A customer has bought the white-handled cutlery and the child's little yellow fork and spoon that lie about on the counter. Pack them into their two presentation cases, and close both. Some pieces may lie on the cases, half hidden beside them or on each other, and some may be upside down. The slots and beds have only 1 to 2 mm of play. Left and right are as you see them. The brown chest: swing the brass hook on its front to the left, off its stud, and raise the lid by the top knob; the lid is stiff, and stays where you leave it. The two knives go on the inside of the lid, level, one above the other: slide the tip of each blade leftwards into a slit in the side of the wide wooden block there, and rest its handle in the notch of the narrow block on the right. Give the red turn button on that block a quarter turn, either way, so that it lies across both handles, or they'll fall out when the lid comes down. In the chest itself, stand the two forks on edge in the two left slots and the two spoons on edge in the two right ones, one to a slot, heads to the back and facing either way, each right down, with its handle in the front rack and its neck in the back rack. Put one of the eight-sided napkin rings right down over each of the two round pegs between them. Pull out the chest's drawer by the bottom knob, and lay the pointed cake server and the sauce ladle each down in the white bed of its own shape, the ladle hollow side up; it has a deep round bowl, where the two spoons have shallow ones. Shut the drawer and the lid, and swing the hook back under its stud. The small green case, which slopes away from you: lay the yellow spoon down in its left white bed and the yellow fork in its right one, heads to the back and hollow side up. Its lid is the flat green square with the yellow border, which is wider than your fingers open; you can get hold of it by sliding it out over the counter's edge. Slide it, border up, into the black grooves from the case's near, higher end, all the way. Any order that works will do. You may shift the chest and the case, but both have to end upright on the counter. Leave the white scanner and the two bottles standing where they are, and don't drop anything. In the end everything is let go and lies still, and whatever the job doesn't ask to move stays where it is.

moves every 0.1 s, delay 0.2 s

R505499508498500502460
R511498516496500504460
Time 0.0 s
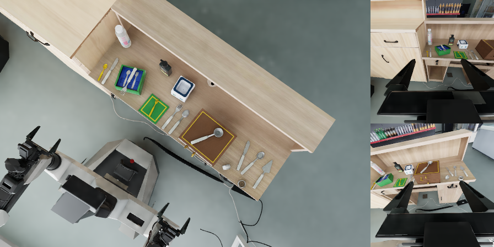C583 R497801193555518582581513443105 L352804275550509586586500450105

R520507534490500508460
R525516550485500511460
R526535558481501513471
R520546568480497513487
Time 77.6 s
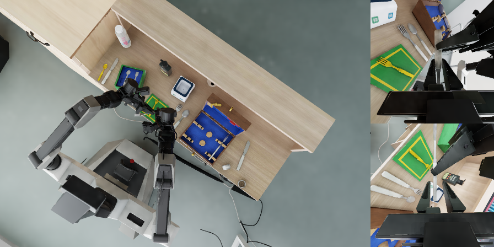C583 R467844308467573560477433570013 L463845304583539460500427431015

R500498501500500500494
R500499500500500500494
R500499501501500500494
hold
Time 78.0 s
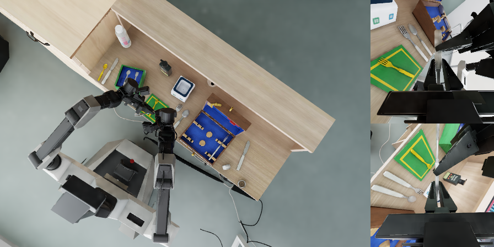C583 R467844307468574559477433571007 L463845305583538460500427431015

hold
hold
hold
L500500500499500500515
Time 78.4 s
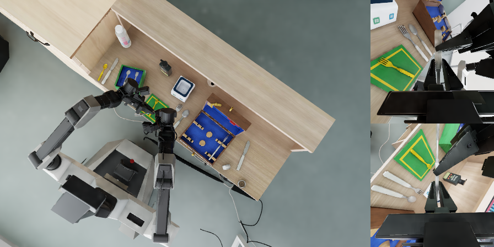C583 R467844308468574559477433571007 L463845305583539460501427431015

L500500500499500500515
L500500500500501500512
R500501498 L500501502
R500501498 L500500503
R500501498 L500501502
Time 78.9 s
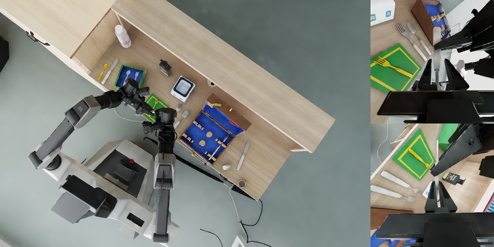C583 R467844308468573560477432570007 L463845304582538458500426433029

hold
L493497506
L486493510
L480490514
L477486516
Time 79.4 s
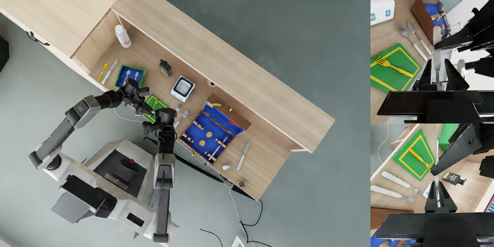C583 R467844308468573560477432570007 L461845304582539457499426432029

R510499494499502501494 L483490511
R519498489499504502494 L489494507
R539497476497509504494 L495498502
R554495467496513505494 L497500501
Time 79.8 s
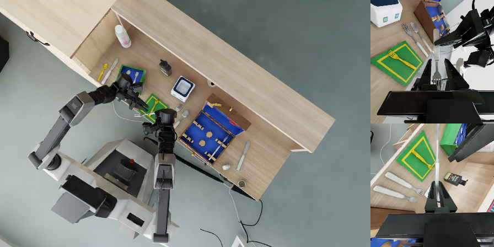C583 R468846305467574558479434572007 L455841309582538458500427432029

R559495463492521508494 L498499501
R557495465490528510494 L499499502
R543496473487537514494 L499499501
R532498479485545517494 L499499501
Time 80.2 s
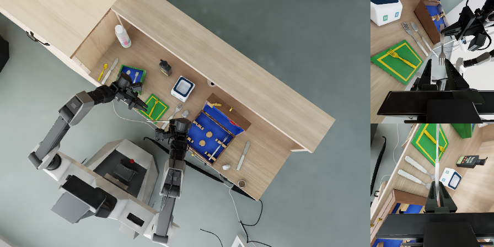C583 R488847292474578557508443582007 L454841308582539458500426432029

R520499487486546516494 L499498501
R514499491486547515494
R511501493487546514494
R510503494489546514494
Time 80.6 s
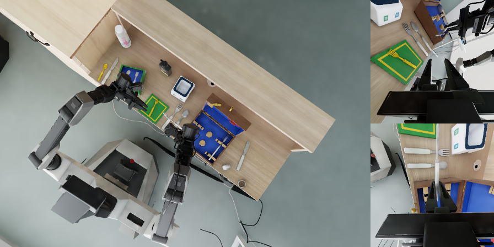C583 R498848286489586550567469568007 L454841309582539458500426432029

R510505493491548512494
R511507493492549509494
R510506494495547507494
R510505495497547505494
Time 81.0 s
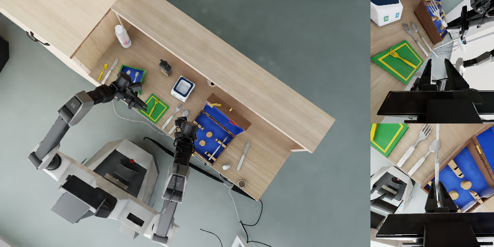C583 R504848282507593536600494497007 L454841309582539458500426432029

R508509495498539503494
R506514497500530502494
R503517498499516501494
R501517499499503500494
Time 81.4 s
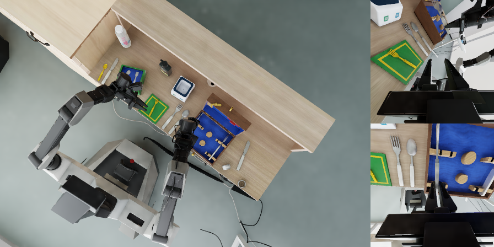C583 R508851280520594527581500441007 L454841309582538458500426432029

R500510500
R500504499
hold
hold
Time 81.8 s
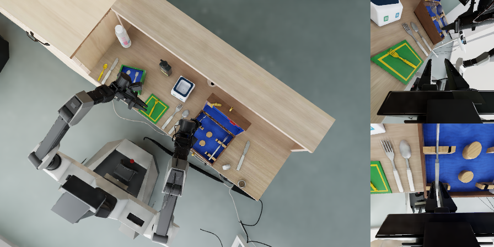C583 R508855279520595525579500438007 L454841309582538458500426432029

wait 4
R502504500 L502504500504496505500
R504506500 L503507499508493510500
R503507500 L504510496515486515500
R502507499 L506514494519481519500
R501506499 L505515489521479518500
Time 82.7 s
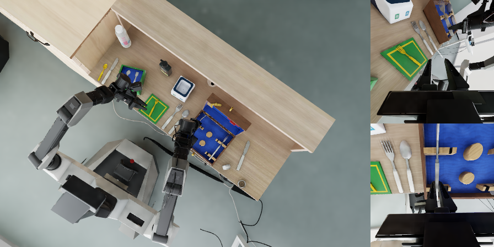C583 R509856280520594526579500439007 L454845312580555476521437425029

R499505499 L505516491522477516500
R500505499 L504519489522475513500
R500505499 L504521490524474510500
R500504499 L504520488523474506500
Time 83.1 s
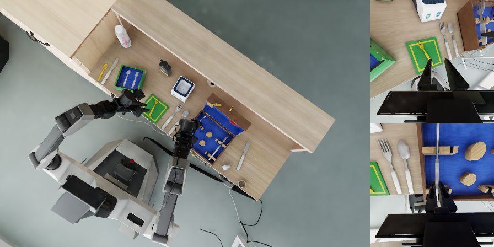C583 R509858280521594526579500439007 L454851313563573526562473426029

R501503500 L505522488522474503500
R500506499 L505524490518479501500
R500509499 L506527491514484500500
R500507499 L504522495508492499500
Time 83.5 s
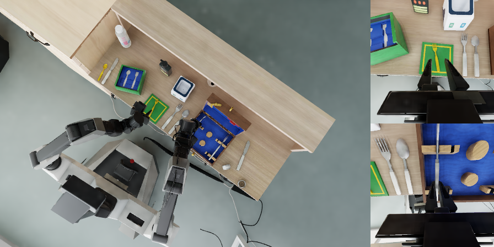C583 R509859280521594526579499439007 L454857311542563566586497449029

R500504498 L504518496
R500504498 L502509498
R500504498 L502503499
R500504498
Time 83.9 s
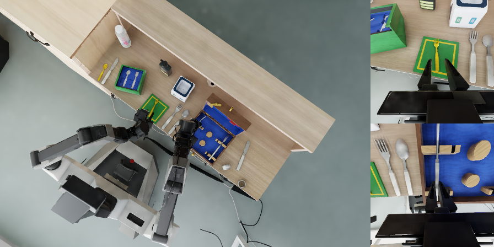C583 R509860280521594526579500439007 L455865310534556575591501458029

R500504499
R500504498
R500504499
R500504499
R500504499
R500504499
R500503499
R500503499
R500503499
R500503499
R500503499
R500503499
R500503499
R500503499
R500503499499500500514 L499507504501499502500
R500503499499500500512 L498514507501499503500
R500502499499500500508 L499518508501499504500
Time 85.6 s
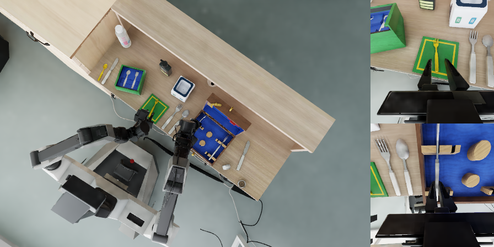C583 R509860280521594526579500439009 L456865310535555576591501458029

R501495501 L500518509501499503500
R501494502 L502513507
R500495501 L501510505
R499487500 L500504504
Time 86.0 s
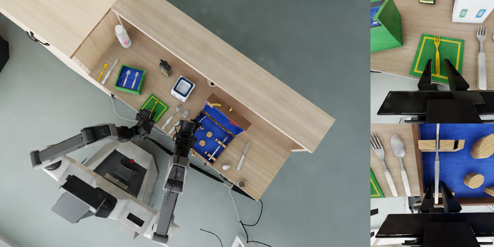C583 R509863279520595524579499439017 L456872312532556576591504458029

R497479500 L499502503
R497476501 L498502502500500501470
R499479503 L498502501500500501470
R500477500502502499500 L498502501500500501484
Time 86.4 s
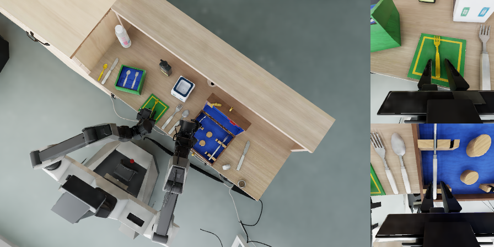C583 R509859278520595523579498439017 L457872313532555577591504459022

R502474498502503499500 L498501501500500501491
R524477480503514498540 L498501501500500501491
R545483462503524496540 L498501501500499500491
R559488447501529495529
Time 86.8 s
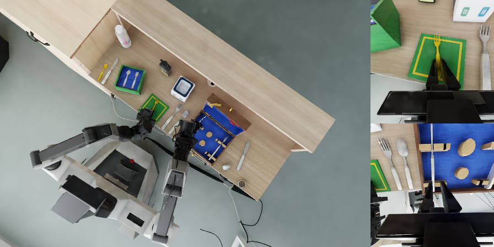C583 R510850277522594524574499433032 L457872313532555577591504459009

R561488446501531495510
R559491447502530495500 L500490499
R559496447502529495500 L501479498
R558504446501530495500 L492465512498498500491
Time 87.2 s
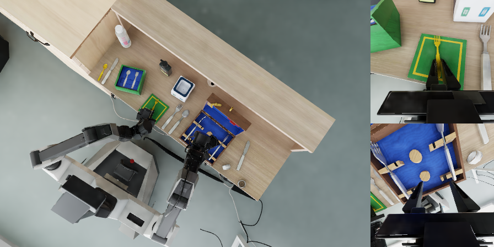C583 R531848259534593513545496411060 L457872313532555577591505459009

R558510446500531494500 L486452528496496498491
R556516446500530495500 L478446544494493498491
R555520446500529495500 L474446550494491499491
R552525447499527496500 L471459555494491499491
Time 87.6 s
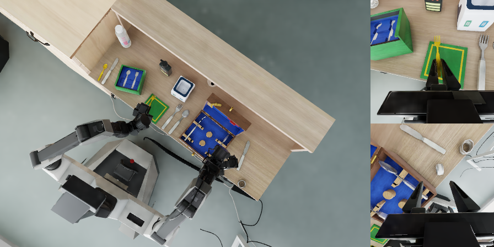C583 R556849237545589498500498400060 L450859321527562574592505462009

R549525451500526496500 L470471558493491499491
R538525463500520496500 L468490557493491501491
R528526472500514497500 L470503553493492501491
R513524485500507499500 L480518532495495500491
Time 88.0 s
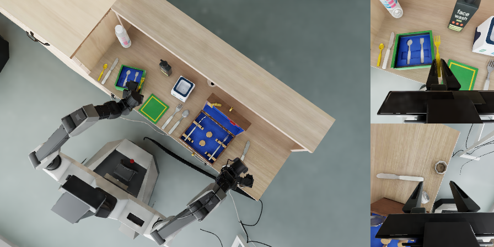C583 R575857219547586483466500406060 L438848343518570569596502473009

R504521493 L487525516498497500491
R500512498 L497522501
R498506499 L501516496
L502506497
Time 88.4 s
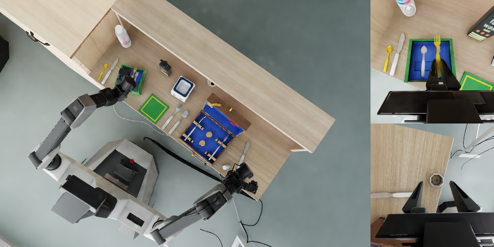C583 R578864215547586480461500408060 L430857352514574566597502478009

L503500499
L504497499
L504497499
L503497499
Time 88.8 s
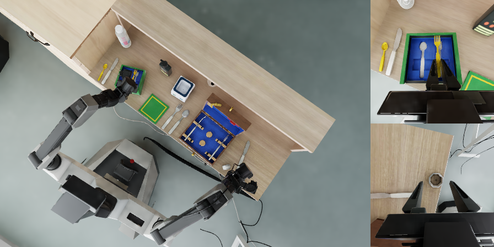C583 R578864215547586480461500408060 L430859351513574566597502478009

L503496499
L503497499
L503498499
L502498499
hold
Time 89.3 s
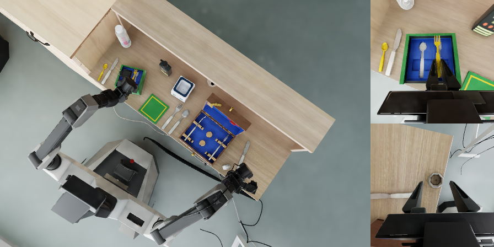C583 R578864215547586480460500408060 L431859351514574566597502478009

hold
hold
hold
hold
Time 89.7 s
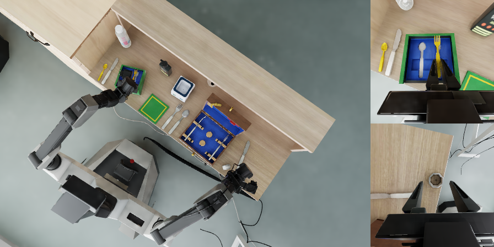C583 R578864215547586480461500408060 L431859351514573566597502477009

R501507500500501500500 L502503497501500500491
R502515500500502500500 L504505495502501500491
R501521500499502500500 L503507495
R501522500499502501500 L501508497
R502517499 L499505500
R503513498 L499504500
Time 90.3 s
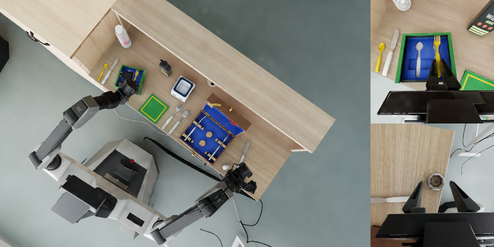C583 R579871215547586478458500409060 L433859350516572568597501476009

R502506498 L499502500
R501502499
R501500499500500499460
R501499499500500500460
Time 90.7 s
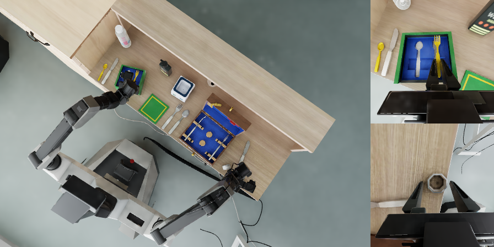C583 R579874215546586478458499409060 L432860350516572568597501476009

R501499499500500500460
R501499499500500500462
R501499499500500500462
R501499500501500500462
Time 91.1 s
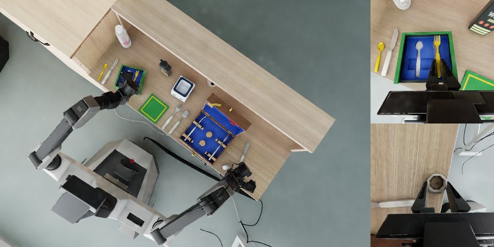C583 R579874215547586478458500409039 L432860350515572568597501476009

R500489500
R500479501
R490470517500489501490
R483462534501479501490
R472459549502471502490
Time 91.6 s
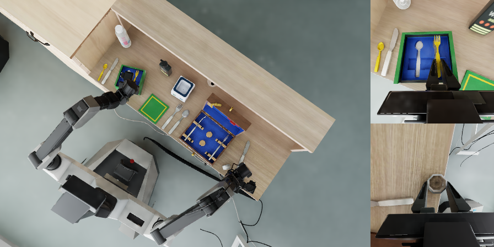C583 R578871214545586477460497408039 L432860350515572568597501476009

R466460556502467503490
R464463558503465502490
R464465558504464500490
R462472559504463500490
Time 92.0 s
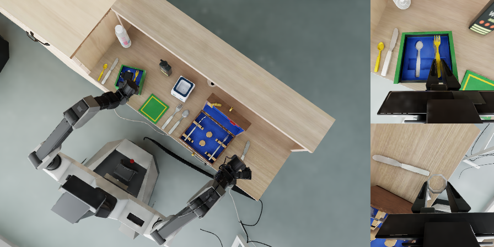C583 R566857234545589500507496400039 L432860350515572568597501476009

R461478562503462500490
R459489563503461499490
R458498563504460498490
R460504557504463498490
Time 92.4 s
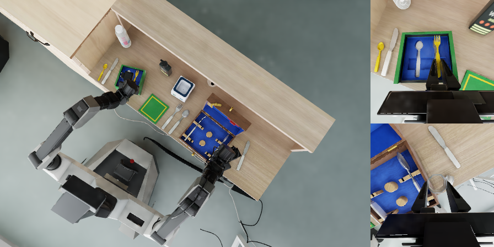C583 R551849257538589526558499418039 L432860350515572568597501476009

R463506552503466498490
R472513539502475498490
R479517529502483499490
R487520514500491500490
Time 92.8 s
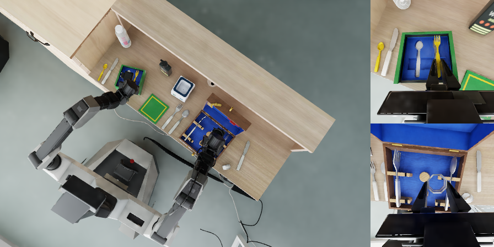C583 R537849277524586546589499454039 L432860350515572568597501476009

R494518505
R497511501
R497505500
R498502501
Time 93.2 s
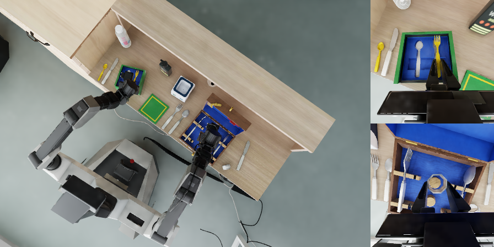C583 R535854280521585547592499461039 L432860350515572568597501476009

R498500502
R498500501
R498501501
hold
hold
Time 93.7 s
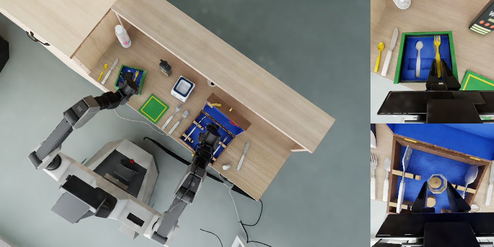C583 R534855280521585547592499461039 L432860350515572568597501476009

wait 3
R499503500500500501490 L498503501500499499491
R498505499 L495505503
R500507498500500502490 L496504501
R502507497 L496502502
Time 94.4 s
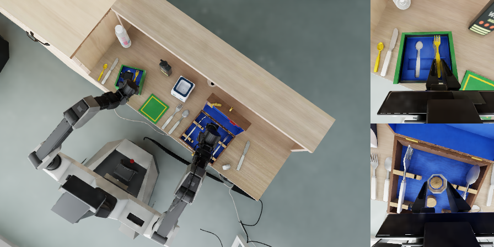C583 R534856280521585548592500461039 L432861350516571568597501477009

R504504497
R503501498
R502500499
R502500499
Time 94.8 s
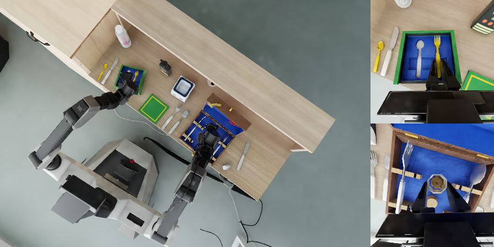C583 R533857280519586548592501462039 L431861350515572568597501477009

R502500499
R502500499
R502499499
hold
hold
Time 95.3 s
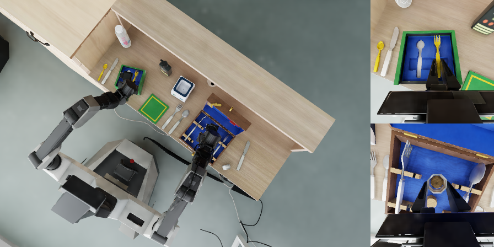C583 R534857280519586548592501462039 L431861350515572568597501477009

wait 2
L502500498
L504500496
R500502500 L504502496
R500503500 L502503497
R500504500 L502504497
R500506500 L502504497
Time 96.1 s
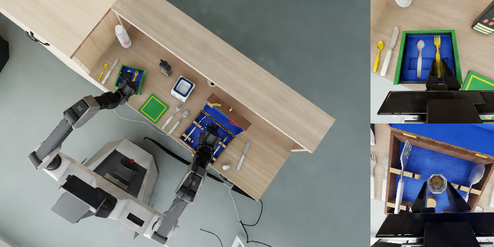C583 R534857280519586548592501462039 L431862350515572568597501477009

R499509499 L502505496
R499511499 L502506496
R499512499 L502504496
R500512499 L501504496
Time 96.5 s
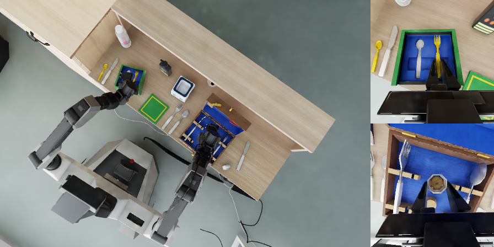C583 R534860280519585548592501462039 L431863350516571568597500477009

R500508499 L501502496
R500504499 L501502497
L502501498
L502501497
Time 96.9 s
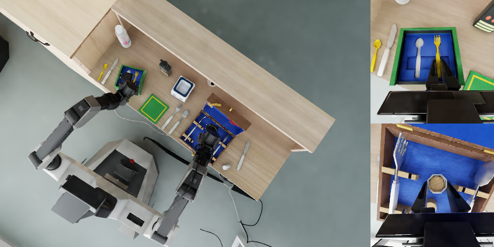C583 R534862280519586548592501462039 L431864350515572568597501477009

L502501498
L502501498
L501501499
L500501498
hold
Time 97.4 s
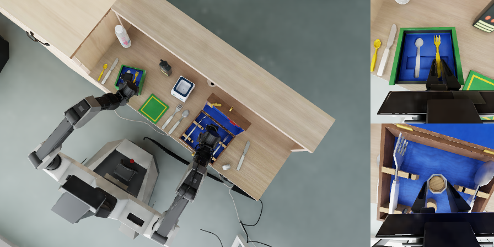C583 R534862280519586548592501462039 L431864349515571568597501478009

hold
R499501500500500500514 L501500499500500500514
R499501500500500500512 L501500500500500500508
R499501499500500500510
L498501501
L498501501
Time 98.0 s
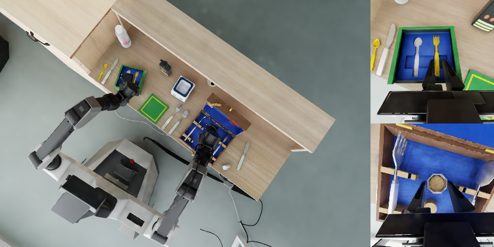C583 R534863280519586548592501462049 L432864349515571568597501477018

hold
R499490499 L499494500
R499481497 L499488498
R500479498 L499487498
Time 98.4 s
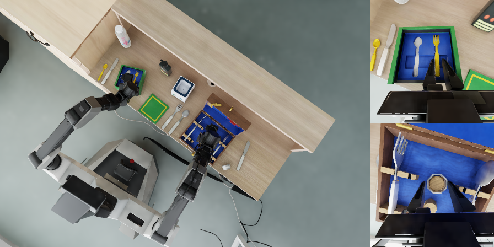C583 R534863280519586548592501462050 L432864349515572568597501477017

R502477502 L500487500
R501479502 L501482498500501499500
R500479502 L501476495500503499500
R501481501 L504470472501513499500
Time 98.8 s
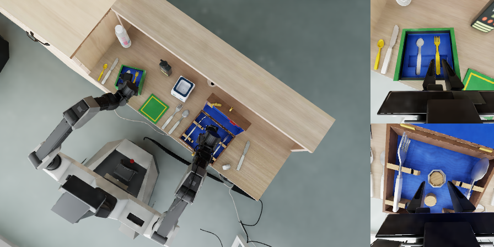C583 R533857278518587546592501462050 L431860348515573567597502477017

R502483501 L506470450501522499500
R502489502 L522487439500518500519
R502493503 L537501443501510500519
R501495502 L549511444500509500510
